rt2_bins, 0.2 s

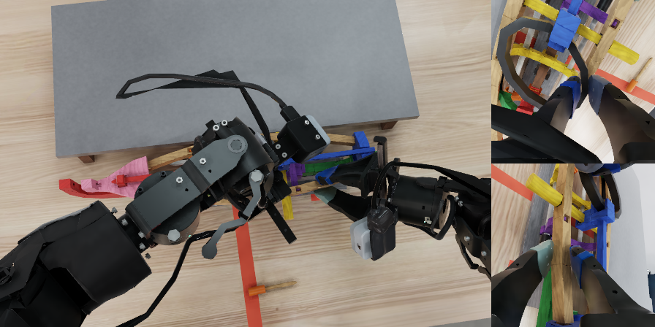R 287 -104 93, 37 83 -42, 66 9 75, 16. L 284 -22 116, 5 -15 -99, -89 -45 3, 7. Camera 130 14 824, 26 -3 -97, -12 -99 0

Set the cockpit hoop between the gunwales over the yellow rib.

0 128 128 128 128 128 128 241 127 131 128 127 128 105 255
